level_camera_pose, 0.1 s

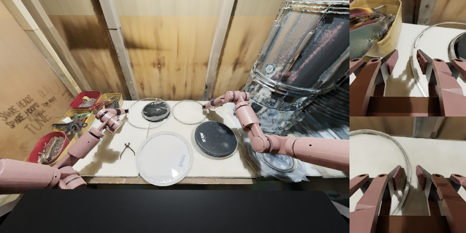R 245 621 678, -8 79 61, 99 1 12, 33. L -371 596 612, -14 67 73, 98 1 18, 41. Base. Camera 643, 0 73 69, 100 0 0
R561655419492579561599501512033 L407649403486567573598501518041 B500500500

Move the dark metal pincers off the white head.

R562649418494580559600502508053 L410643394486573567598501520057
